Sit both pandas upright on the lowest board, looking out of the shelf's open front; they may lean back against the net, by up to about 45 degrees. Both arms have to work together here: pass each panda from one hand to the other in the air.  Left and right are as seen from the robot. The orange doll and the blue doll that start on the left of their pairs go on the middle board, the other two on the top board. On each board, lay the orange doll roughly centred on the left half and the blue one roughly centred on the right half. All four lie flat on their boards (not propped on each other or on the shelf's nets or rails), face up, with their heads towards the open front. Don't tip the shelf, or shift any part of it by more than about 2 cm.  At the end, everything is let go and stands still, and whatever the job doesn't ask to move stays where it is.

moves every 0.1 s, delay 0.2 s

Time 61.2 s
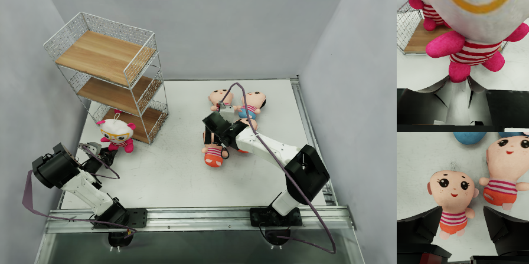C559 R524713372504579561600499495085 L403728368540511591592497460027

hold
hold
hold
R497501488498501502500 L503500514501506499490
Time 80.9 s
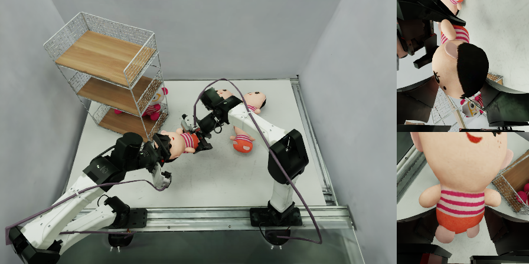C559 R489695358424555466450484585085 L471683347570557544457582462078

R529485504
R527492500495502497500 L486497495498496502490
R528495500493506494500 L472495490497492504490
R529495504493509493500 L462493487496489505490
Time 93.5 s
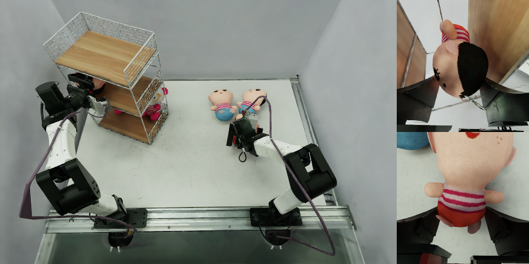C559 R550732379508577563599502485086 L393661407533525591489597477076

R512514489497504496500 L503520504
R512514489497504496500 L503517503498500498514
R512514490497504496500 L504514503498500499512
R512514490497504496500 L504514503498500499511
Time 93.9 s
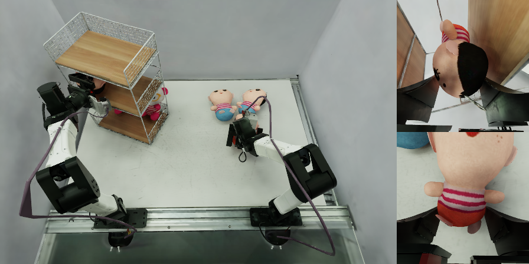C559 R549733379507577563599502486086 L393662408533524591489597478076

R512514490497504496500 L504515502
R512514490497504496500 L503515502497500499500
R512514490497504496500 L503515502497500499500
R511512491497504496500 L503516502497500498500
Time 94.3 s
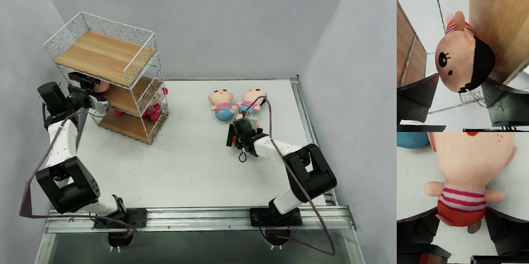C559 R549733379507577563599502486086 L393662408533524591489597479086

R510509494498504496500 L503516502497500498500
R509506496499503496500 L503516502497500498500
R508505497499503496500 L502516498497500499500
R508503498500503497500 L500516495497500498500
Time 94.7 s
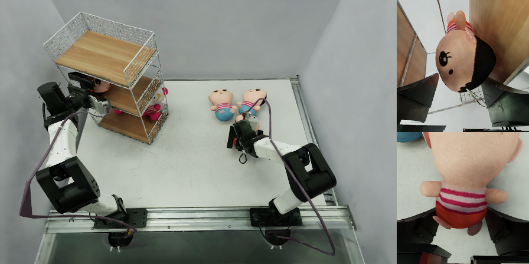C559 R551735377509579561599501484086 L393662408533524591489597479086

R507502499500502497500 L497515488497500499500
R506501499500502497500 L496511482
R506500500500502497500 L494506473
R506500500501502497500 L493501467
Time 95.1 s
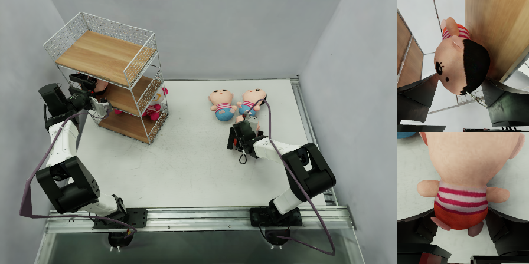C559 R551736376509579560599501484086 L393665408533525591490597477086

R506500500501502497500 L497501469
R506500500501502497500 L500502473499503499500
R505499501501502497500 L503507478498503499500
R505499502501502498500 L504509480497503498500
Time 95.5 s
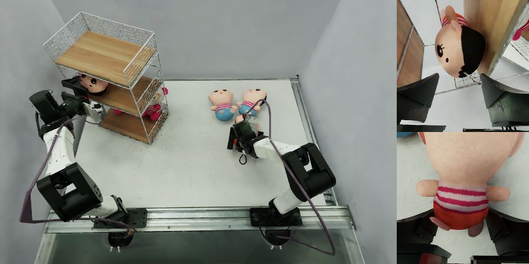C559 R551736376510579560599500484086 L388663399531524592489597478086

R504499502 L504509482497503499500
R504499501 L504507483498503499500
R504499501 L504508484498503499500
R504499501 L504508484498503498500
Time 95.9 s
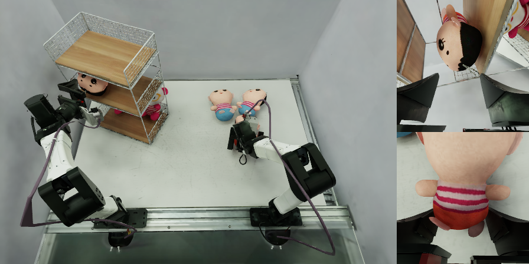C559 R551736376510579560599500484086 L387663395531524592490597478086

R504499501 L504508485498503498500
R504499501 L505508487498503498500
R504499501 L506508490498503499500
R503499501 L507509492498503499500
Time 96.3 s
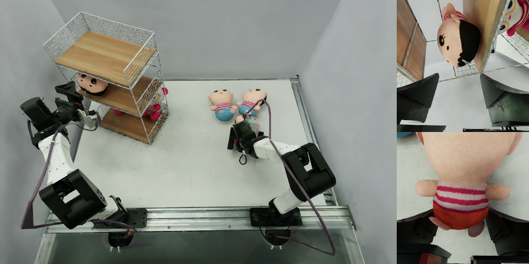C559 R552736376511579560599500483086 L386662393531524592490597478086

R502499501 L507509494497502499500
L507509494498502498500
L506508494498502498500
L506508494498502499500
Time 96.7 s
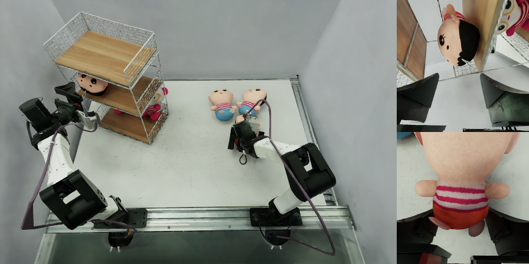C559 R552736376512579561598499483086 L386663392532524592490597478086

L506507494
L506507494
L506507494498502499500
L506507494498502498500
L505506495
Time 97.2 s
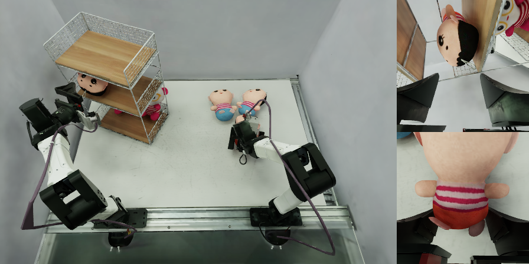C559 R552736376512579561598498482086 L386663392532524591489597478086

L504506496
L504506496
L504506496
L503506496
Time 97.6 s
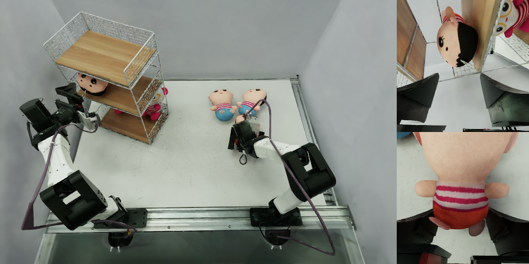C559 R553736376512579560598498482086 L387663392533525591490597478086

L503506496
L503506496
L504506496
L504506496
L503505496
L503503497
L502503497
L502503497
L502503497
L503503498
R500499504 L503503498
R500498507 L502502498
R500497509500501499500 L502502498
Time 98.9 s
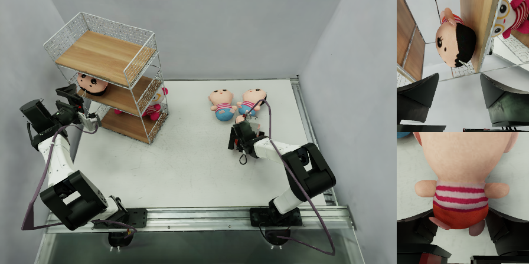C559 R553736376512579560598498482086 L387664391533525591491597477086

R500496512 L502501498
R499496511 L502501498
R500496508 L502501499
R500497506 L502501499
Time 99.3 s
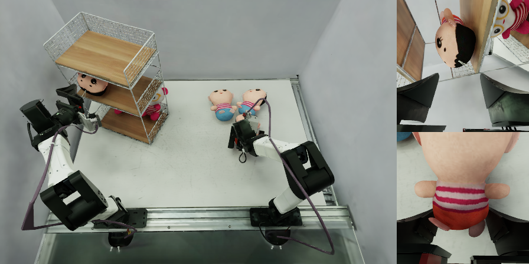C559 R553736378513579560598498481086 L387664391534525591491597477086

R499497505 L502501499
R499496505 L502501499
R499496505 L502501499
R499496505 L502501499
R499497505 L501502499
R499497505
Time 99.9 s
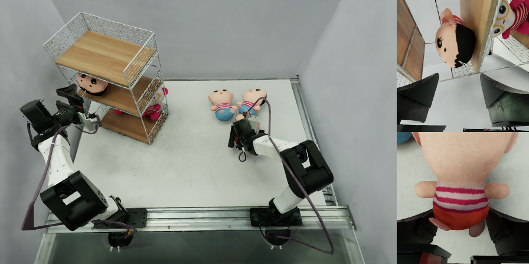C559 R553736378514579559598498481086 L387664391534525591491597477086

R499497505
R499497504
R499497504
R499497504
R500498504
R500498504
R499498503
R499498503
R499498503
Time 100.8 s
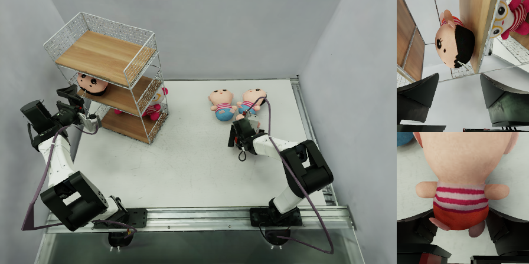C559 R553736379513579560598498481086 L388665391534525591491597477086

R499498503
R499498503
R500498502
R500499502
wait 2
R500499501501500500460
R500499501501500500460
R500499501501500500460
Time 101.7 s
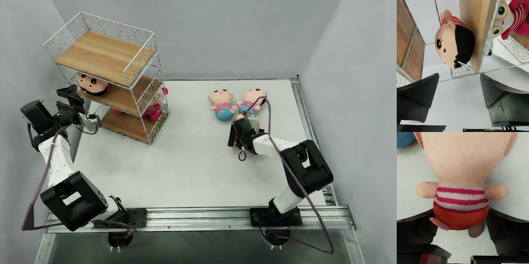C559 R553736379514579560598498481079 L388665391534525591491597477086

R500499501501500500460
R500499501501500500460
R500499501501500500460
R500493499 L508500494499499501500
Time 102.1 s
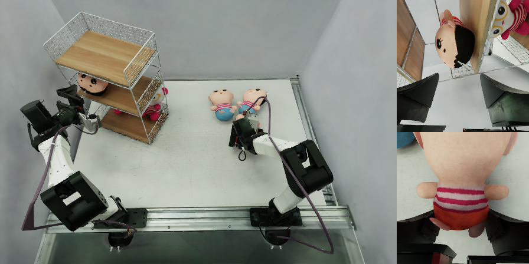C559 R553736379514579560598498481077 L388665391534525591491597477086

R500487497 L517500487
R500479493499500500490 L524500482497498502500
R500472489 L526497480497498503500
R495460487499496500490 L525498483497497503500
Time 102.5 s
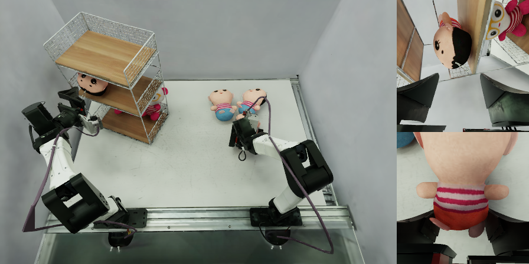C559 R553735378514579559598497480077 L391666387534526590491597475086

R491453484500493500490 L520504484495496502500
R490457484500492500490 L514508488494496501500
R482459485500485500490 L515506487495496501500
R478462486500479501490 L518506486495496501500
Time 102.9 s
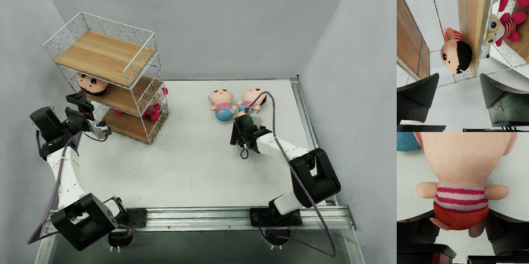C559 R552723377512578561599497483077 L399664382533528590488596474086

R473467490499473501490 L523505484495497502500
R469470493499469502490 L524502483495497502500
R467475496498468503490 L523503483495497502500
R466479496498467503490 L522506484494496502500
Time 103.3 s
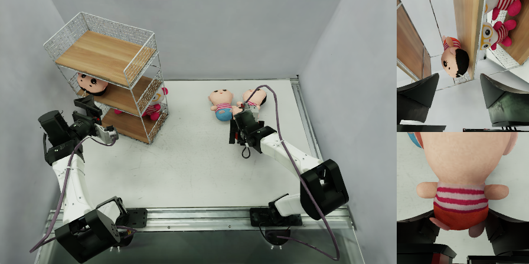C559 R547714375503578563600497500077 L407663377534531589484595473086

R466481496498467503490 L522507484493497502500
R465483497498466504490 L521506484493497502500
R465486497499466504490 L520506483493498502500
R465489497498466504490 L520506482494498503500
